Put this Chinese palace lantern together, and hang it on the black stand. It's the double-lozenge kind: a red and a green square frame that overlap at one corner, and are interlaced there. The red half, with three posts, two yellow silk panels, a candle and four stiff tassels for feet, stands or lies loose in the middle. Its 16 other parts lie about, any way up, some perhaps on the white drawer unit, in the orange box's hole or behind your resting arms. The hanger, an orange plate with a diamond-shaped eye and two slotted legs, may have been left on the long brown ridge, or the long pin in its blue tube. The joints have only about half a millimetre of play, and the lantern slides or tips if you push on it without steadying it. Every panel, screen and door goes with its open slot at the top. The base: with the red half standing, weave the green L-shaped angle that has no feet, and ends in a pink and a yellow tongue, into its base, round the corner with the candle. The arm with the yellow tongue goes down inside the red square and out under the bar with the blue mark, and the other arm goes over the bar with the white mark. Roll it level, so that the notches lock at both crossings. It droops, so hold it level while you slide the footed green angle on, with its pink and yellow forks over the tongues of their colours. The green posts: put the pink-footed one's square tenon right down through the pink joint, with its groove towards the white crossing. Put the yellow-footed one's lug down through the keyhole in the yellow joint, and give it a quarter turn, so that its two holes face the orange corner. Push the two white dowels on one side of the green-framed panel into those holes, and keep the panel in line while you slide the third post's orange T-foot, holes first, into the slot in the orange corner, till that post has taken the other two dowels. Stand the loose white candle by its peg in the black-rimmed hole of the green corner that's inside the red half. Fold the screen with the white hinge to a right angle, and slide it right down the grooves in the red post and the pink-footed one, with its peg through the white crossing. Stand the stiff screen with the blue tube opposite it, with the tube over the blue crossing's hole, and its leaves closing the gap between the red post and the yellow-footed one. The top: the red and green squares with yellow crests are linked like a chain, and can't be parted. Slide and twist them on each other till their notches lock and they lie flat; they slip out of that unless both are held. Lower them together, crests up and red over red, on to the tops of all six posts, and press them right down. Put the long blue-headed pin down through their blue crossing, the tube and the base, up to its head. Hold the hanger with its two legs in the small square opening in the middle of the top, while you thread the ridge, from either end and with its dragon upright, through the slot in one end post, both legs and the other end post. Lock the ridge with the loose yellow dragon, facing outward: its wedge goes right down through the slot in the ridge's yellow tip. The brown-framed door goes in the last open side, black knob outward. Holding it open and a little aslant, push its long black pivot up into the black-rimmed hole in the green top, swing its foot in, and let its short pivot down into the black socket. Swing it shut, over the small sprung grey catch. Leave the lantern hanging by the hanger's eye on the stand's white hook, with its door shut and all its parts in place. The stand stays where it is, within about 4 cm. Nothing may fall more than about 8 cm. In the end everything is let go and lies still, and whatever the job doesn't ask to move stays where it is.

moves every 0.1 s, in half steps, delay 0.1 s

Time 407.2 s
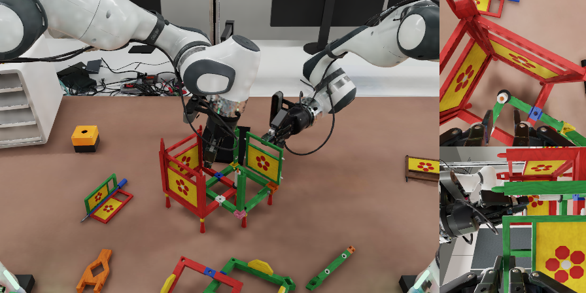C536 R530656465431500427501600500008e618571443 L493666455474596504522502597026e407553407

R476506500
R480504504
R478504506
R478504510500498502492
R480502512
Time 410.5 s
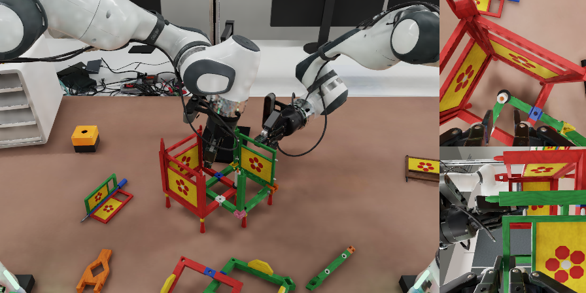C536 R526657465433499426500600499008e615574444 L493666455474596504522502597026e407553407

R498498510
R496498512
R496498512
R494498512
R494498510
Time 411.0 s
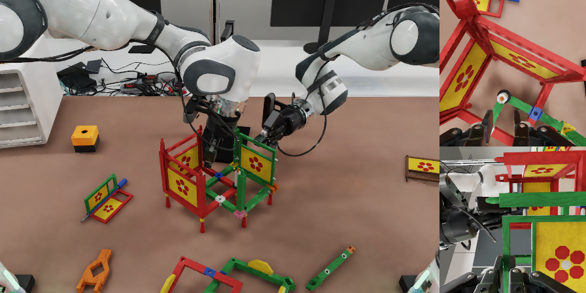C536 R525657465433499426500600499008e615575445 L493666455474596504522502597026e407553407

R494498508
R494498508
R494498508
R494498508
R494498508
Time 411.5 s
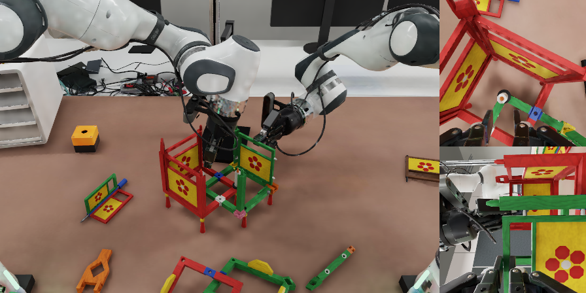C536 R525657466433498426499600498008e615576445 L493666455474596504522502597026e407553407

R494498506
R496498506
R496498506
R496498504
R496498504
hold
